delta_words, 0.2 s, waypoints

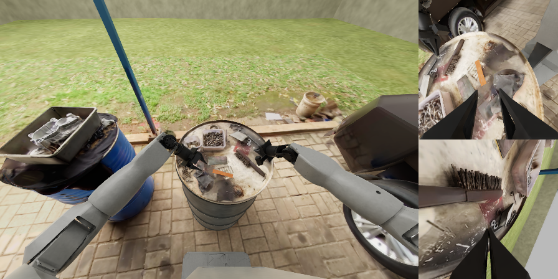R 278 666 475, -47 70 54, -47 -72 52, 2. L -32 622 346, 71 67 -22, -53 31 -79, 40. Base. Head 0 50. Camera 721, 0 77 64, 100 0 0

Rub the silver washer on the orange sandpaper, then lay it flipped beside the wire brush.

R right 2 down 2 away 7 tipaway 1 ccw 1 close 2 L left 7 tipaway 0 open 1 B500500500
